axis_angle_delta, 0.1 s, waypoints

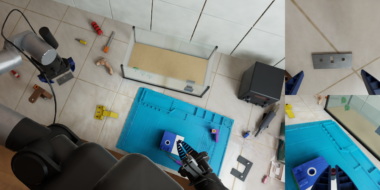R 276 -56 98, 35 83 -43, 93 -23 29, 7. L 188 521 41, 0 -1 -100, 95 -31 0, 93. Camera 127 12 1055, 21 17 -96, 64 -77 0

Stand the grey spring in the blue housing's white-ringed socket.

right position: -2.0 3.1 -0.3; rotation: 0.50 0.73 -0.47 18.4; gripper: 0.0
left position: 0.0 0.0 0.0; rotation: -0.46 -0.62 0.64 0.1; gripper: 9.2
